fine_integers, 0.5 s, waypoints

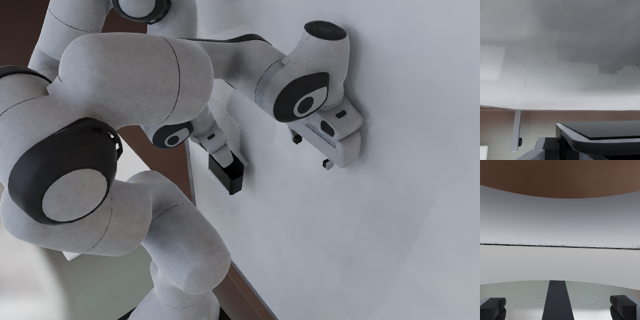R 337 -257 496, 4 -1 -100, -3 -100 1, 78. L 347 118 183, 29 -1 -96, -7 -100 -1, 4. Camera -191 -673 1172, 43 53 -73, 78 -63 0
33665,-25658,49644,31315,-485,651,7800,34738,11808,18308,31056,-1109,4605,358

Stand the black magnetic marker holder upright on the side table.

33663,-25659,49642,31315,-485,650,7800,34260,12059,19397,30989,-1150,4614,0
